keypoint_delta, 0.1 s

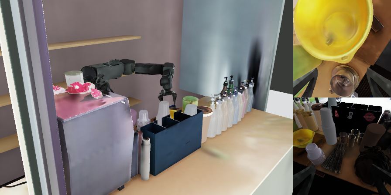R -247 541 1531, 81 44 -39, -43 0 -90, 99. L 164 703 1791, 13 92 -36, -92 25 30, 88. Base. Camera 829, 0 34 94, 100 0 0

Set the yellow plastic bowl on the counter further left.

R500500500500500500500501500 L451499470516501483524481496 B500500500
